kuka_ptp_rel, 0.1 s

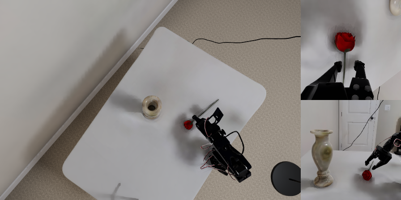R joints 17 -50 72 38 13, 169 -50 49, 45 -16 -88, 88 -8 47, 21. Camera 261 136 975, 12 -12 -99, -74 -68 0

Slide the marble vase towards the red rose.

PTP_REL {A1 -0.66, A2 -2.72, A3 -0.53, A4 0.92, A5 2.49}
GRIP(27.6)
